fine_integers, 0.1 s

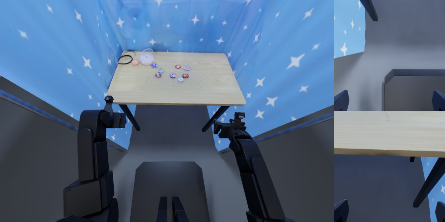R 442 -266 119, 86 0 -50, 0 -100 -1, 82. L 442 273 120, 34 0 -94, 1 -100 0, 80. Base. Camera 218 27 612, 50 -1 -87, -1 -100 1
44232,-26555,11869,-27180,37,-15650,8197,44207,27342,12041,30924,93,5493,8024,0,0,0

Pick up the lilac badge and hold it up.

44234,-26552,11884,-27175,37,-15661,8195,44205,27336,12034,30924,91,5490,7951,1011,-2,0
